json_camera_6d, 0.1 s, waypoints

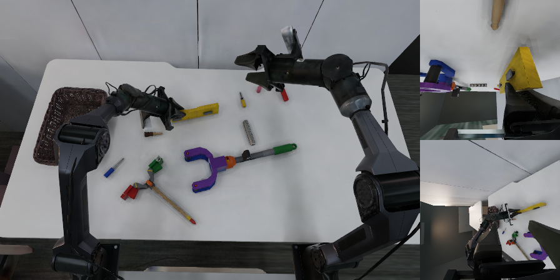R 93 -184 699, -80 -20 57, 47 38 79, 66. L -106 -99 971, 66 14 73, -25 -89 39, 15. Camera 903, 3 -41 -91
{"right": {"position": [0.093, -0.184, 0.699], "rotation": [0.375, -0.902, 0.214, 0.473, 0.385, 0.793], "gripper": 0.066}, "left": {"position": [-0.106, -0.099, 0.971], "rotation": [-0.705, 0.444, 0.553, -0.249, -0.885, 0.393], "gripper": 0.015}}

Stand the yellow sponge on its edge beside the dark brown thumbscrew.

{"right": {"position": [0.093, -0.185, 0.699], "rotation": [0.371, -0.901, 0.224, 0.465, 0.389, 0.795], "gripper": 0.066}, "left": {"position": [-0.105, -0.098, 0.977], "rotation": [-0.695, 0.460, 0.553, -0.263, -0.878, 0.400], "gripper": 0.000}}
